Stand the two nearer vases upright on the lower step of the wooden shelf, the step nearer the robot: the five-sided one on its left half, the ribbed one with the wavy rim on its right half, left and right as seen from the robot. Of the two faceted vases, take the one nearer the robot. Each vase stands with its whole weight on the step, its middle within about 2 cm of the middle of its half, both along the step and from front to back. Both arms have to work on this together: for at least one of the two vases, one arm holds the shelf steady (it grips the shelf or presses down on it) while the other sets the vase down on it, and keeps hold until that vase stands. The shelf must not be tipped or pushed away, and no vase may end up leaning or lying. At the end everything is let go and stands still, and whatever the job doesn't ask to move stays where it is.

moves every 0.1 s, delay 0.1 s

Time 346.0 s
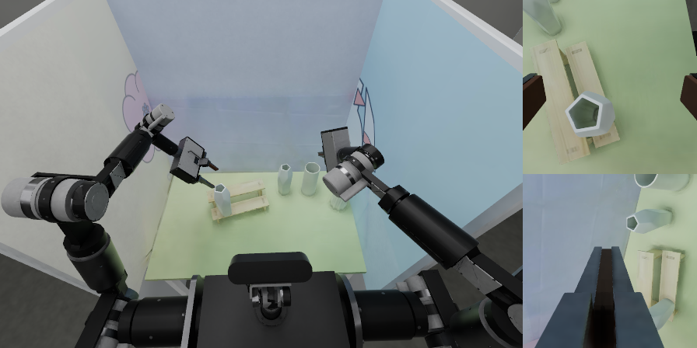C551 R548646394487571570517571431000e594588266 L454682398556583502494506400074e415594317

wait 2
R500500500500500500540
R500500500500500500540
R500500500500500500540
R500500500500500500534
R500500500500500500520
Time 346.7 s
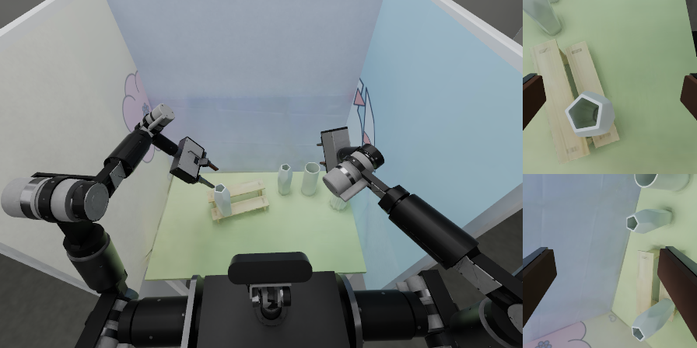C551 R548646394487571570517571431054e594588266 L454682398556583502494506400074e415594317

hold
hold
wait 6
R503505502499501499500e498500503
R510517507497503496500e495499513
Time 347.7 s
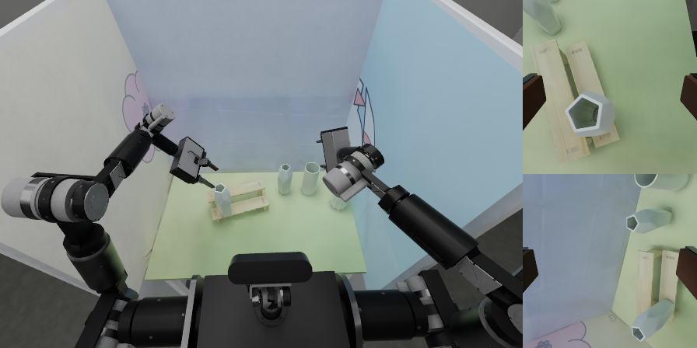C551 R548646394487571570517571431074e594588267 L454682398556583502494506400074e415594317

R519533512493505491500e492498526
R529548515489507486500e488499539
R536557516488508483500e485501548
R541563515487508480500e483505556
